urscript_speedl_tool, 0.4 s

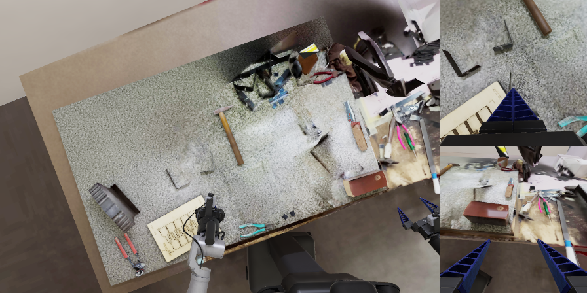R 822 1353 -196, -32 59 74, 91 -3 42, 103. L -41 1400 -195, 4 87 49, 100 0 -9, 1. Camera 1479, 0 100 4, 100 0 0

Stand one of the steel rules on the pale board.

speedl(in_tool([0.000, 0.000, 0.000, 0.00, 0.00, 0.00]), a=5) # right
rq_move(0) # right
speedl(in_tool([-0.169, -0.196, -0.098, 0.18, 0.00, -0.31]), a=5) # left
rq_move(255) # left
